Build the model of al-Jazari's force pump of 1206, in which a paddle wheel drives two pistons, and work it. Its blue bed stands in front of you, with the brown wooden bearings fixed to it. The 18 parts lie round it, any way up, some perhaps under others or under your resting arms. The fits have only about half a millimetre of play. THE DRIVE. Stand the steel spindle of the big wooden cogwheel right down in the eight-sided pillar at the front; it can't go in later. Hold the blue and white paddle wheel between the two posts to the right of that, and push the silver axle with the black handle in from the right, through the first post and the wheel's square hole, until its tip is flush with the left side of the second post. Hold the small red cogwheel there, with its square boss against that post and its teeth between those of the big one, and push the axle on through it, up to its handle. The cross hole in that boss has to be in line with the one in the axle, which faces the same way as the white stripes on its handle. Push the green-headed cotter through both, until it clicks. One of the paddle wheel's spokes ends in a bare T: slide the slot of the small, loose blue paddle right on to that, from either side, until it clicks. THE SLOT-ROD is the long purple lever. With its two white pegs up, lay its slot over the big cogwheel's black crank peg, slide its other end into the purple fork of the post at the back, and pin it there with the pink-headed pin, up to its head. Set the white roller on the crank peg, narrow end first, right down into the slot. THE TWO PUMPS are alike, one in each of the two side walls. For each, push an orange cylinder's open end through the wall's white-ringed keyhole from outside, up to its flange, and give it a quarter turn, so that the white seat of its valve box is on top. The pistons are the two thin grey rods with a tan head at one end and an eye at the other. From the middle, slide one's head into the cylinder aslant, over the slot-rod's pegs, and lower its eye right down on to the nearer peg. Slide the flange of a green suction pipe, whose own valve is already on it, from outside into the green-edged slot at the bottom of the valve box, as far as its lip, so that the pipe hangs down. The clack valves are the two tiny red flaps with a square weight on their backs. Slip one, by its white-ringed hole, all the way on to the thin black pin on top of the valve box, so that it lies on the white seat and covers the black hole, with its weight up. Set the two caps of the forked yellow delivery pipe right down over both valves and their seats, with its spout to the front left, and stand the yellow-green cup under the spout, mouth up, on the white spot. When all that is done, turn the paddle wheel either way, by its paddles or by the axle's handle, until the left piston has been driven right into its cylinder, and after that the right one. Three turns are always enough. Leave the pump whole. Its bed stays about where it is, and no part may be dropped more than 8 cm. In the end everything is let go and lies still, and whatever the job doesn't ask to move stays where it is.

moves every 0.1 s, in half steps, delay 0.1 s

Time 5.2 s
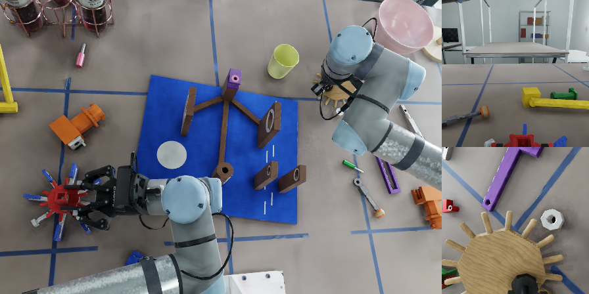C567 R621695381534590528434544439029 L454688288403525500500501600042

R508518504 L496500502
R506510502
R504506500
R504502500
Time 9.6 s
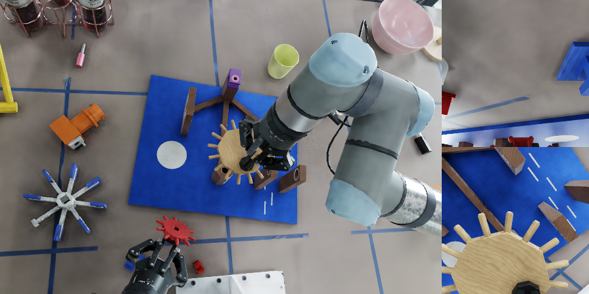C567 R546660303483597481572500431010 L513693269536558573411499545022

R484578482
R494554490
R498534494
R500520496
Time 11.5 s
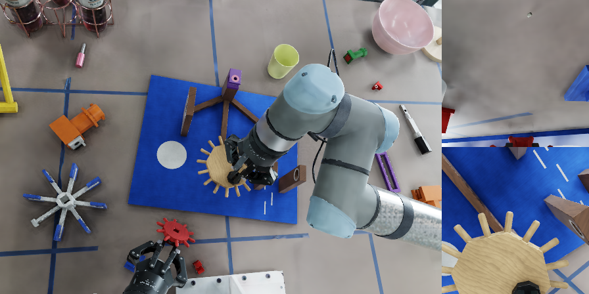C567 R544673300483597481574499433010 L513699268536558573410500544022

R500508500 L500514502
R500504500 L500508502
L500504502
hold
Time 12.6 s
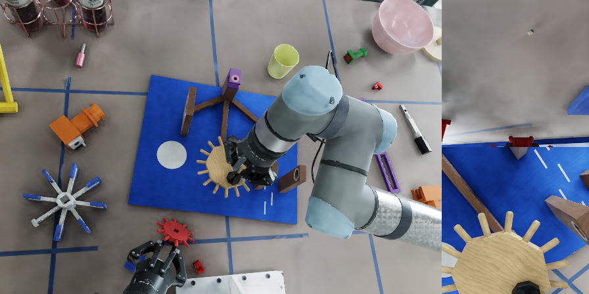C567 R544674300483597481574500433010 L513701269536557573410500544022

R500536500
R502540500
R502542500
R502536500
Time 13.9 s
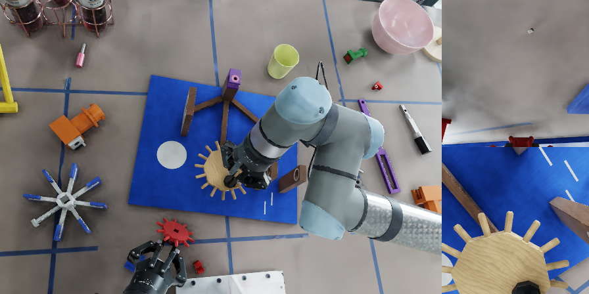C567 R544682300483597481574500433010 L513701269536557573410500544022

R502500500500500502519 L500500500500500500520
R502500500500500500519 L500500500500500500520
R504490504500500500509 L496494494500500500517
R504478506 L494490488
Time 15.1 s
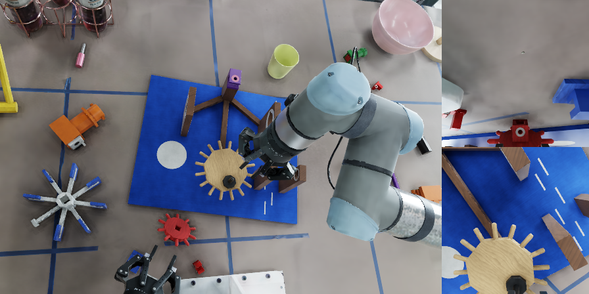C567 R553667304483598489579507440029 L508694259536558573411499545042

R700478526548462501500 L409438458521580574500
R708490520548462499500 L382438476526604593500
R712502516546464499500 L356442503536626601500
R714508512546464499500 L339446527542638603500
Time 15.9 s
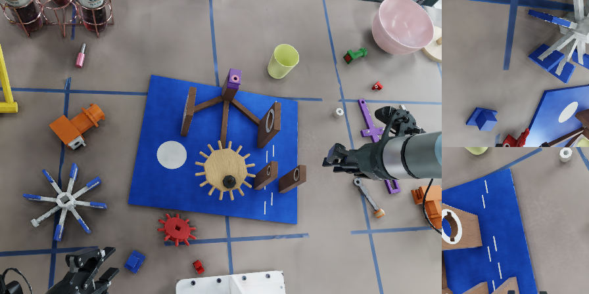C567 R602667309482596522593524472029 L480682258546570554488445582042

R716524510542470495500 L290460596578682576500
R716526510542472493500 L282462600585688570500
R716528510542472493500 L280464602593692562500
R718534510542474491500 L278464604601698556500
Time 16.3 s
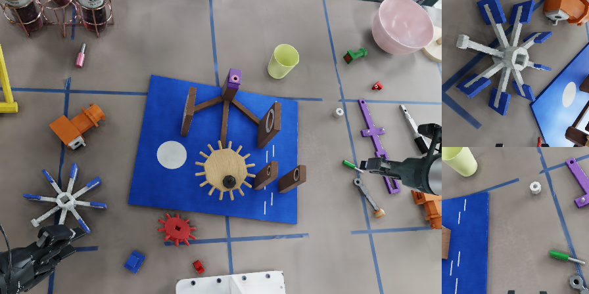C567 R628671310480591536596525489029 L462680267554574541546434559042

R718536512542476491500 L278468604609704548500
R718536514542476491500 L280470604617710542500
R720538518544476489500 L292476602625714535500
R720540520544476489500 L300482600631718527500
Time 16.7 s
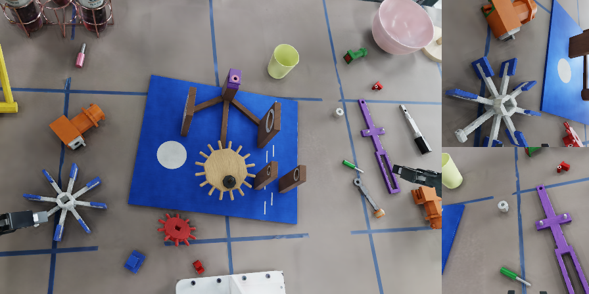C567 R657676312479583551597522505029 L442678278562574525577437493042

R718542526546478487500 L322492592636716519500
R717544532546478485500 L342502585638714513500
R705548544548480483500 L379516572632700505500
R695552552550480483500 L413526558622684500500
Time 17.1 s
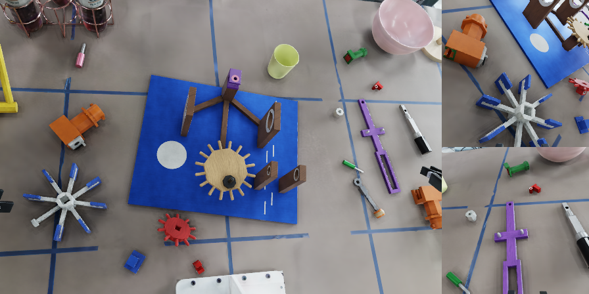C567 R680681315478575563597515516029 L429678285568572512560454435042

R657554563546484483500 L445530545604654496500
R621556570544486485500 L471532533584624494500
R575548564534490489500 L488526522560588495500
R543540555524492490500 L496518514536554497500
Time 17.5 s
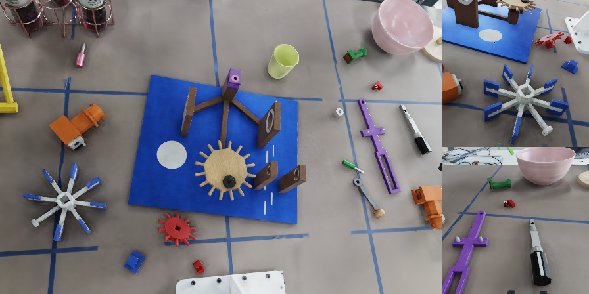C567 R700688322477563575597504526029 L422681290571570498508488401042

R521526538516496494500 L500510508520528498500
R508516524510498496500 L502504506510514498500
R502508514 L502502504504506498500
R500504508
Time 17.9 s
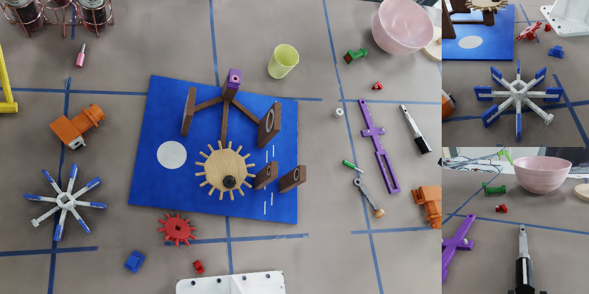C567 R704692327477557579596499528029 L421683291571570494491500400042

R500502504
hold
hold
hold
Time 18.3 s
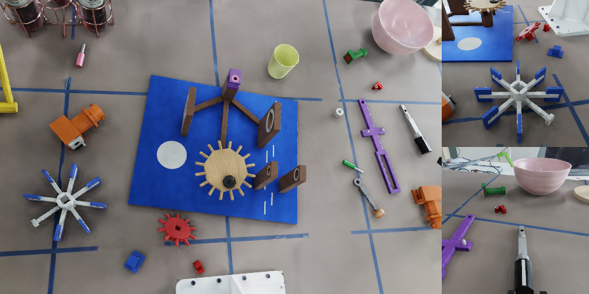C567 R704692327477556580596499528029 L422683291571570493490501401042

hold
hold
hold
R496508510498500500519 L508508498500500502483
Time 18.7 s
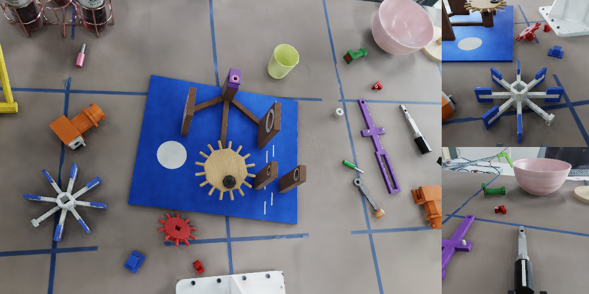C567 R704692328477556580596499528029 L422683291571570493490500400042

R494516522498500500519 L518518498500500502483
R487532542498500500519 L538538495500500502483
R481544560498500502519 L554554493
R479550568500500502505 L562562493500500500494
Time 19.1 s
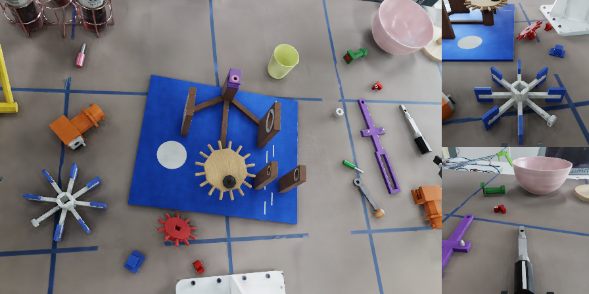C567 R703694330477556579596499528045 L424685291571570493491500400029

R479550572 L566564493
R481546566 L558560493
R483540558 L552552495
R487532546 L540542495
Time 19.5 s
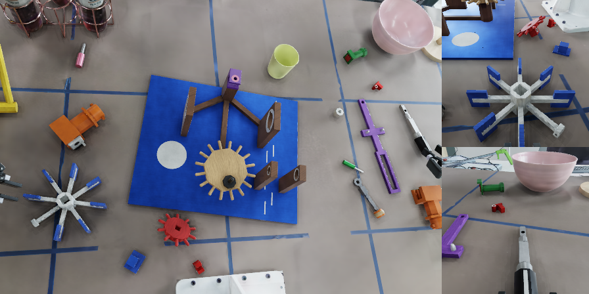C567 R701700338477556580596500528048 L431692291571570494491500400025

R489524536 L532532497
R494516522 L522522496
R496510514 L514514498
R498506506 L508508498
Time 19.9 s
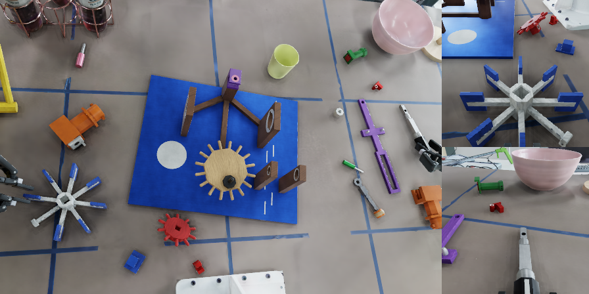C567 R700703343477556580596500528048 L435696290571570494491500400026

R498502502 L504506498
L502504498
hold
hold
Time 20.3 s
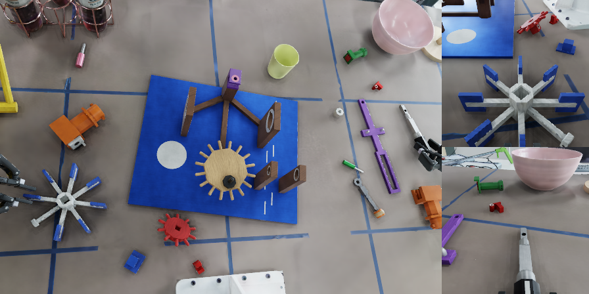C567 R699703343477556580596500528048 L436697290571570494491500400026

hold
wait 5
R502500500500500498460 L500498500500500500474
R502500500500500498460 L500498500500500500474
R502500500500500498460 L500498500500500500474
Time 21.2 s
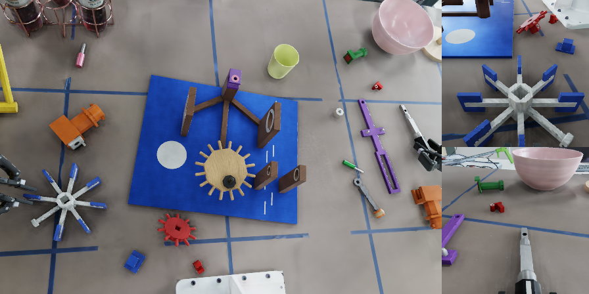C567 R699703343477556579596500528048 L436697290571570493490500400026

hold
R502500500500500500467 L500498502500500500485
R502500500500500500471 L500500502500500500493
R500488500500500500471 L498488500500500500493
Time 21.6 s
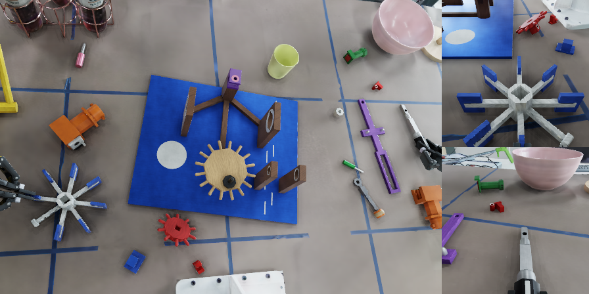C567 R699703343477556579596499528029 L436697290571570493490500400006

R500476500500500500471 L500478500500500500493
R494442498498496502490 L502454500496494500493
R488412496494490502490 L504434500492490502493
R457388473490472502490 L530404501480470500493
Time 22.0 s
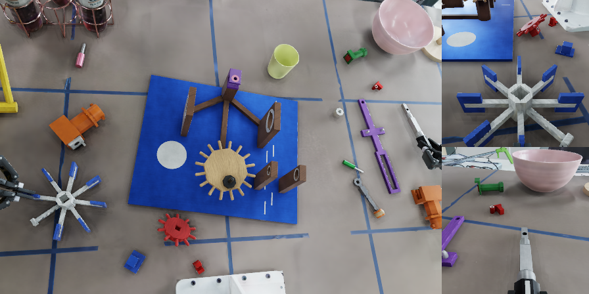C567 R699700343477557579596499529029 L436694290571570493491500400006

R427376455484458502490 L558382501468452499493
R388386424484440504490 L600370500456436497493
R354400399484426504490 L632366503450426497493
R332424381488418506490 L660372501444422493493
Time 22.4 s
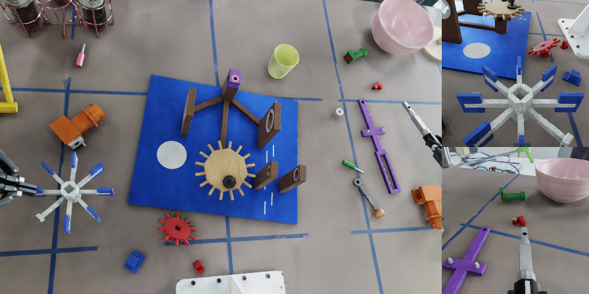C567 R692687339465561571590502543029 L442681291572569498508489401006

R319442368492412508490 L676376500444422491493
R311460362498410510490 L688384500444422489493
R307470360502410512490 L694390500444424487493
R297476366508410514490 L698396500444426485493
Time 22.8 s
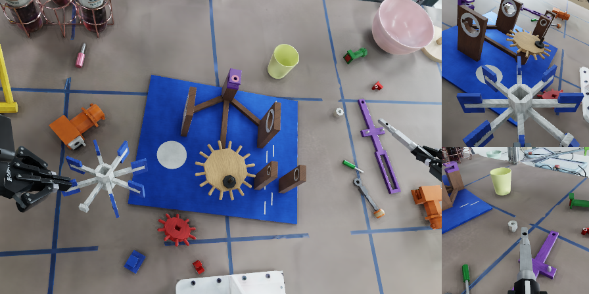C567 R669679322439562549566506574029 L466665291574567507541463416006

R293480370512410514490 L700400500444426483493
R294480388514414516490 L704402500444428481493
R296480402516418516490 L706404500444428479493
R315482428516430516490 L708408500444430477493
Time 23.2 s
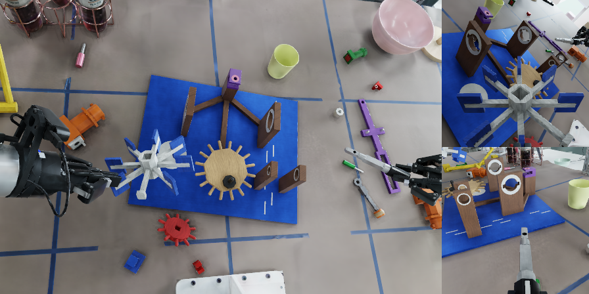C567 R647678309423558529539506592029 L487655292575565514558446440006

R337484449516442514490 L708410500444430475493
R377488470512460510490 L710412500443430473493
R408492484508472508490 L710414500443430471493
R442496493506484504490 L710416500441430469493
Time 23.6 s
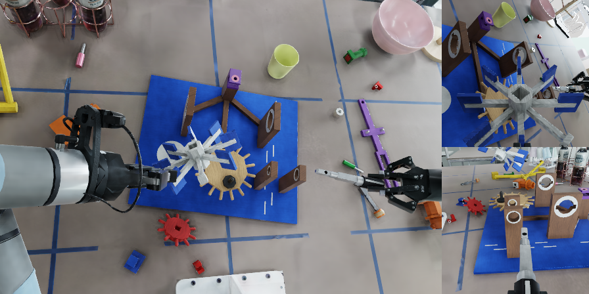C567 R627676302415552511514502599029 L512644292576562522565429473006

R466498497502492502490 L712420500439428467493
R482498500 L714426500435426463493
R490500500 L716430500433424461493
R494500502 L710444500431422457493
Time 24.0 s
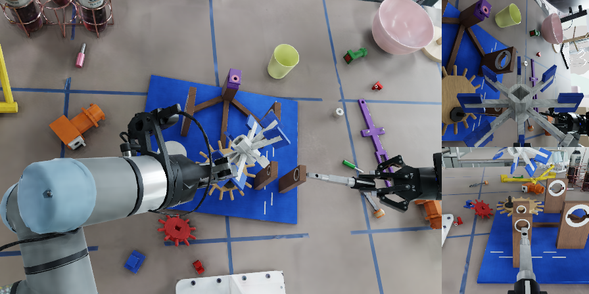C567 R622675301414551508509500600029 L537635293576558529557419512006

R496498500 L704460500427420453493
L672492501431426453493
L644518501435430455493
L600534500449446463493
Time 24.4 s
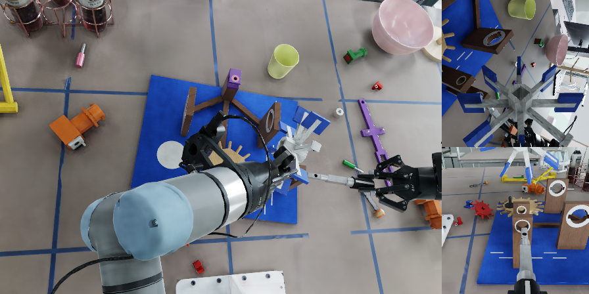C567 R622675301414551508509500600029 L561630293576553538531420550006

L564540499463460471493
L538532497476474482493
L520522496486486490493
L512514498492492494493
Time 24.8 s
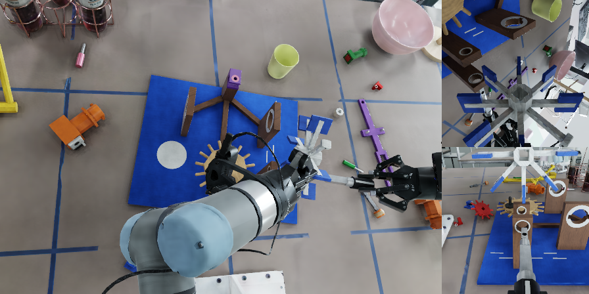C567 R622675301414550508509500600029 L570634293575551543510427568006

L506508498496496498493
L504504498
L504502498
hold
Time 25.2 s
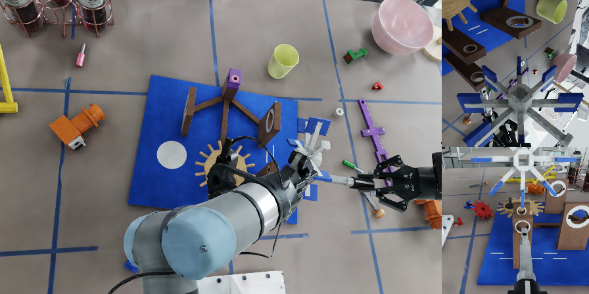C567 R622675301414550508509500600029 L571635293574551544507429570006

hold
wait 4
L498512500
L498526500
L498550500
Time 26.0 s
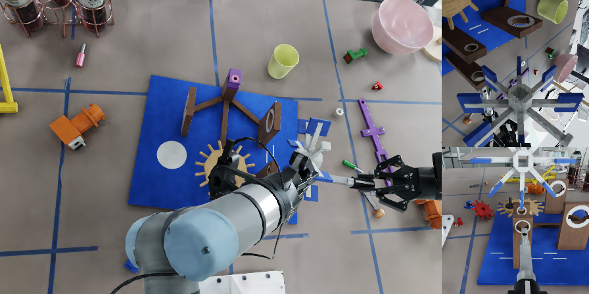C567 R622675301414550508509500600029 L571636293574551544507429570006

L498570500
L498586500
L496594500502498502494
L496588500
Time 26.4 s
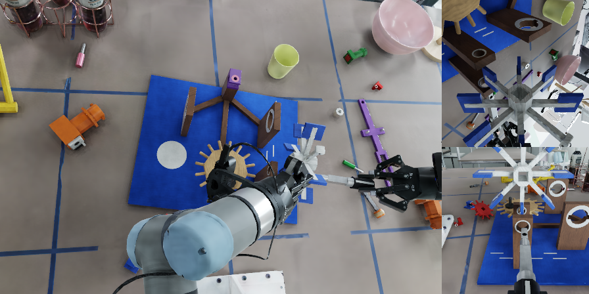C567 R622675301414550508509500600029 L571643293574551544507429570006

L496578500
L496560500
L496546500
L498534500
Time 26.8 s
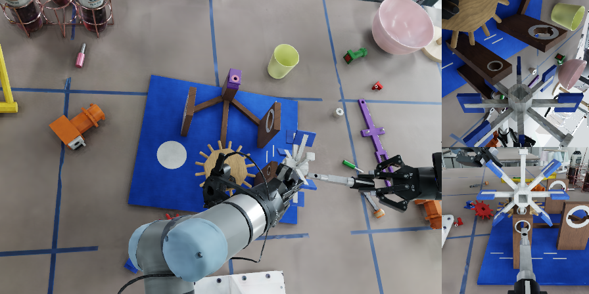C567 R622675301414550508509500600029 L571652293574551545507429570006

L498526500
L498518500
L498510500
L498506500
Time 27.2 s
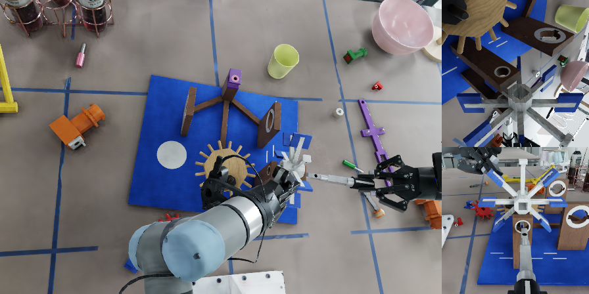C567 R622675301414550508509500600029 L571655293573551545507429570006

hold
hold
hold
hold
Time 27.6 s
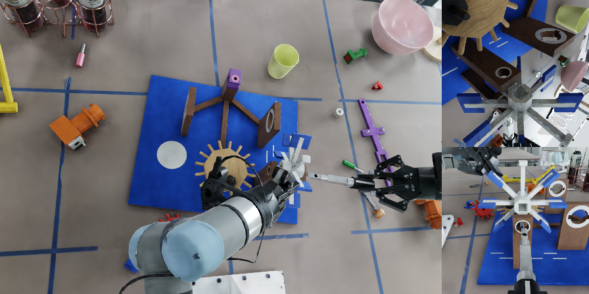C567 R622675301414550508509500600029 L571656293573551545507428570006

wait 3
L500510500
L500518500
L500530500
L500540500
L502540500
L502538500
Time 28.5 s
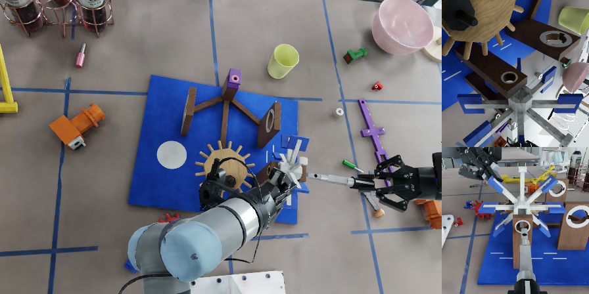C567 R622675301414550508509500600029 L570659293573551545507429570006

L504526500
L504516500
L504508500
L504502500
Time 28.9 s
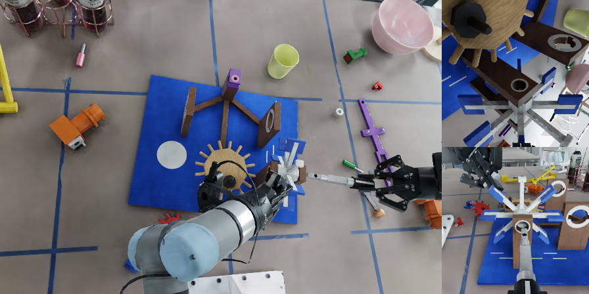C567 R622675301414550508509500600029 L570663293573551545507429570006

L504498500
L504496500
L504496500
hold
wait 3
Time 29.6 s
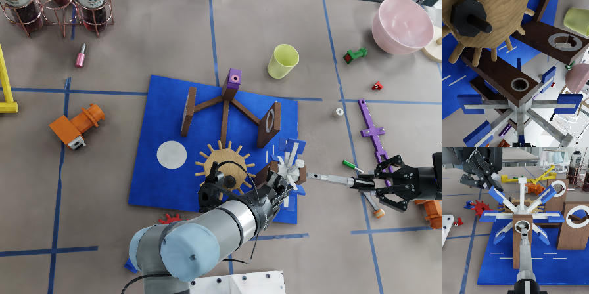C567 R622675301414550508509500600029 L571663293573551545507428570006

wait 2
R488500502500498500490 L498502500
R478500502 L498504500
R464500503502498502490
R456500505
R450500505502498502490
R448500503
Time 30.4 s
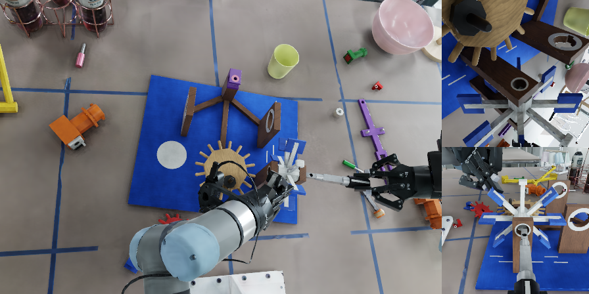C567 R617675302414550507509500600029 L571663293573551545507428570006

R448500503
R450498503
R450498503
R450496503
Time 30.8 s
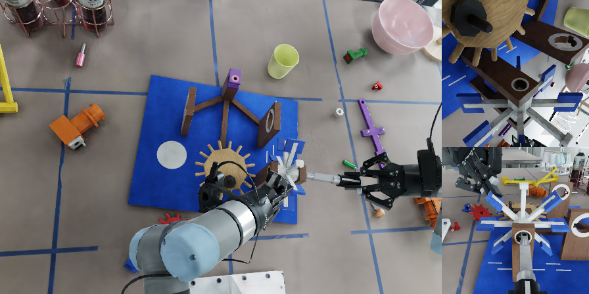C567 R612676302414550507508500600029 L571664293573551545507428570006

R452496503
R452496501
R456496501
R462498501
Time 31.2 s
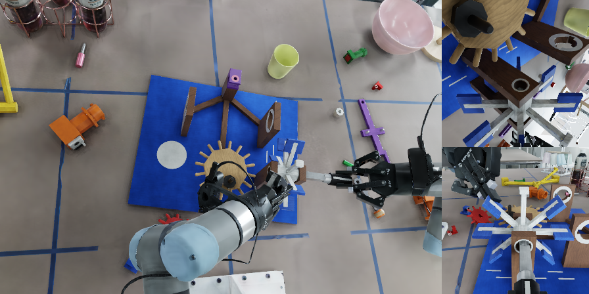C567 R607675303414550507508500600029 L571664293573551545507428570006

R468498501
R472498501
R480498500
R486498500
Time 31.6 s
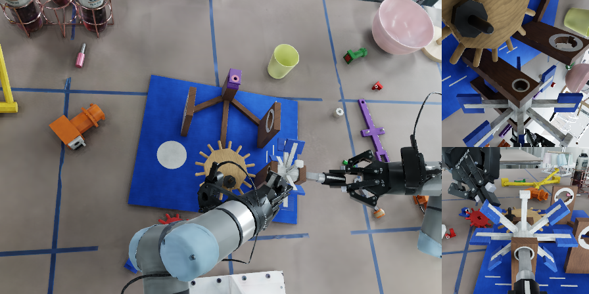C567 R602676303414550507508500600029 L571664293573551545507429570006

R492496500
R496496500
R496496498
R498498498
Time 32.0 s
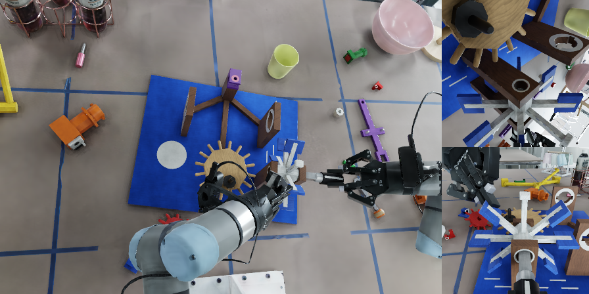C567 R601675303414550507508500600029 L571664293573551545507429570006

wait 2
R496498500
R494498500
R490498500
R486500500
R484500502502500502490
R486502502
R490502502
R494502500
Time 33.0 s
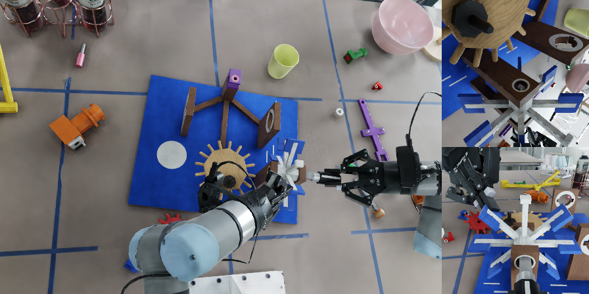C567 R599675303413549507508499600029 L571664293573551545507429570006

hold
hold
hold
hold
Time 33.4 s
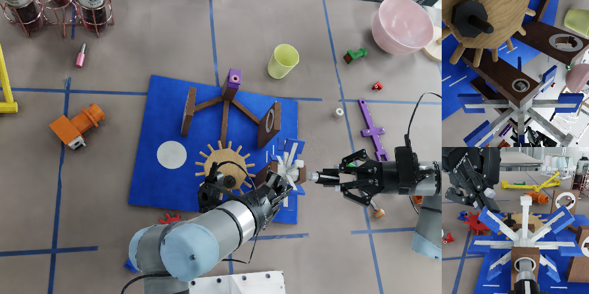C567 R599675303413549508508499600029 L571664293573551545507429570006

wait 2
L500498500500500498520
L500498500500500498520
L500498500500500498520
L500498500500500498520
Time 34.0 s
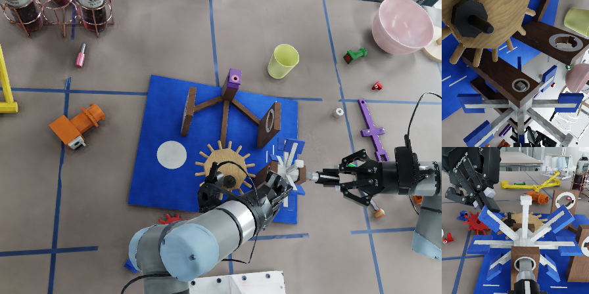C567 R599675303413549508508499600029 L571664293574551545507428570010

L492496496500500500512
L482490490
L460476477
L441462465
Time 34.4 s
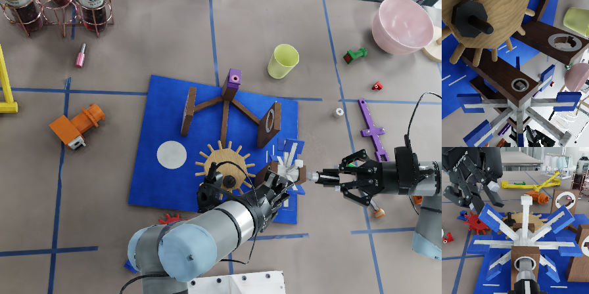C567 R599675303413549508508499600029 L570663292574550545506428570026

L409452446500496508500
L381448430500490514500
L356466409500484522500
L340482393501478528500
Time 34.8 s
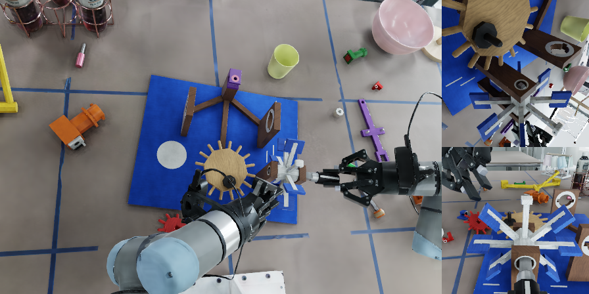C567 R599675303413549508508499600029 L560658286572552546507429570026

L332508381505476532500
L330528375507476536500
L331548371511478538500
L333560371515480540500
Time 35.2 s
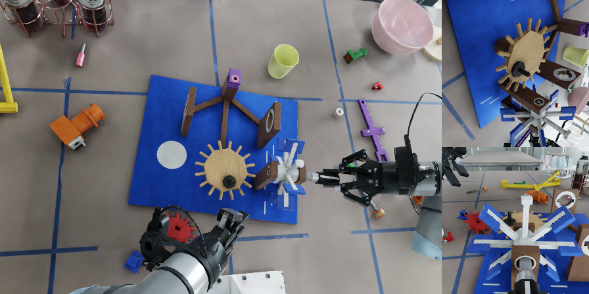C567 R599675303413549508508499600029 L541659272560560553509429570026

L338574375519484540500
L344582381523486540500
L366590407525490537500
L385594434527494535500
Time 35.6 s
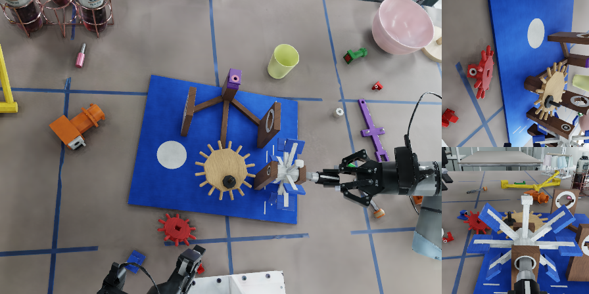C567 R599675303413549508508499600029 L521668257545565562516426566026

L423594472525498529500
L452590503524500522500
L478570518518500516500
L493552526512500510500
